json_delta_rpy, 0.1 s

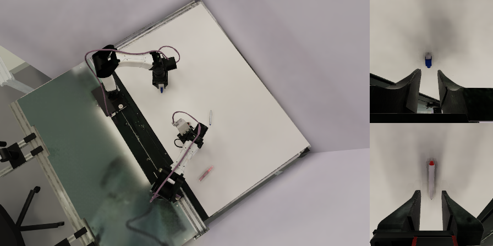R 225 -171 49, -5 34 -94, -99 -13 1, 36. L 262 192 45, 0 0 -100, 83 -55 0, 36. Camera 129 -266 1318, 10 15 -98, 84 -55 0

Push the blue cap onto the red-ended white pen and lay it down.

{"right": {"position": {"x": -0.6, "y": 0.1, "z": -6.3}, "grip": 0.40}, "left": {"position": {"x": 0.0, "y": 0.0, "z": -7.2}, "rotation": {"roll": -0.3, "pitch": 0.1, "yaw": 0.0}, "grip": 0.40}}
